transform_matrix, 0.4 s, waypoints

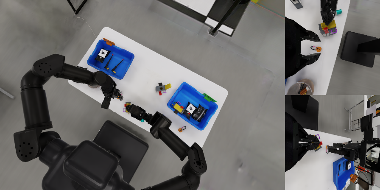R 315 62 92, -2 72 -70, 100 4 1, 0. L 335 174 63, -8 -11 -99, -27 96 -8, 52. Camera 292 -82 1152, 15 9 -98, 52 -85 0
right matrix: -0.030 0.999 -0.020 0.315 0.695 0.035 0.718 0.062 0.719 0.007 -0.695 0.092; gripper: 0.000
left matrix: -0.959 -0.271 -0.083 0.335 -0.262 0.959 -0.109 0.174 0.110 -0.083 -0.991 0.063; gripper: 0.052

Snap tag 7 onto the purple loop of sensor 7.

right matrix: -0.023 0.999 -0.023 0.312 0.705 0.033 0.709 0.058 0.709 0.000 -0.705 0.086
left matrix: -0.994 -0.105 -0.026 0.340 -0.104 0.994 -0.029 0.182 0.029 -0.026 -0.999 0.053
